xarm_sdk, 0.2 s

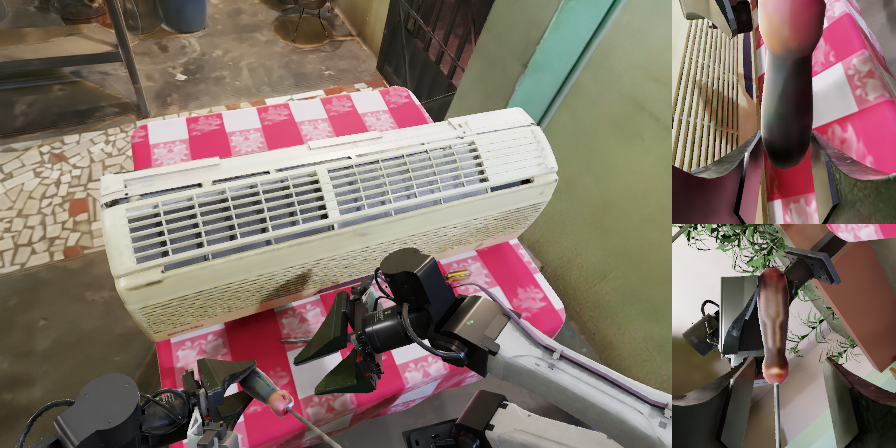R 127 -53 198, 4 87 -50, -56 -39 -73, 56. L 140 36 162, 15 -96 -23, -76 3 -65, 37. Camera -20 15 777, 54 -22 -81, -23 -97 11
right.set_servo_cartesian([126.6, -52.8, 197.7, -124.1, 27.7, -20.2])
right.set_gripper_position(550)
left.set_servo_cartesian([140.1, 35.9, 162.3, -109.1, -46.5, -157.1])
left.set_gripper_position(360)

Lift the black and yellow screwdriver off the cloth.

right.set_servo_cartesian([131.4, -75.9, 180.3, -129.1, 16.5, -20.3])
right.set_gripper_position(546)
left.set_servo_cartesian([128.0, 52.6, 137.3, -130.1, -46.4, -135.4])
left.set_gripper_position(0)
